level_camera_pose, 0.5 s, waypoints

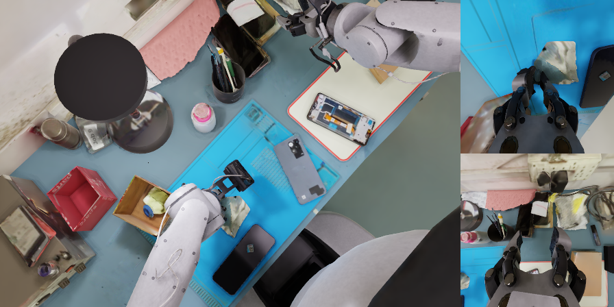R 130 775 450, -53 65 55, 73 0 69, 59. L -34 977 38, 14 98 11, 63 0 -78, 8. Camera 998, 0 99 17, 100 0 0
R532694362447565555573500569059 L492744260514598511563500422008

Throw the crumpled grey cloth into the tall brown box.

R532694362447565555573500569060 L492739259514598511563500422000
